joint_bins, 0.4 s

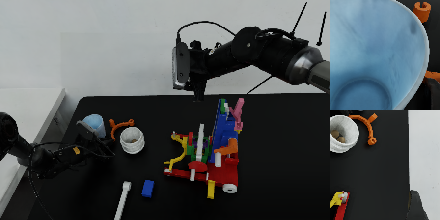R joints 27 109 -96 28 39 -91, 449 2 295, 49 56 -67, 81 0 59, 40. L joints 15 136 -54 60 -54 -13, 448 254 16, 67 -55 -50, -64 -77 -1, 8. Camera 20 25 635, 68 3 -73, -1 -100 -4

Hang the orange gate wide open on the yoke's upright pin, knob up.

128 128 128 128 128 128 103 129 111 133 138 133 113 0
